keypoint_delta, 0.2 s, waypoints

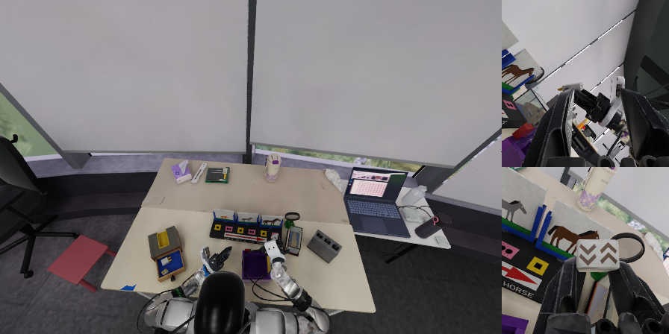R 137 858 360, 1 26 97, 88 -45 11, 25. L -64 864 306, 71 -50 49, -8 -75 -66, 39. Camera 1019, 2 74 67, 100 -3 0

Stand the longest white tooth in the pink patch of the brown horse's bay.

R497506531538547475497578467 L500500500500498497500504503
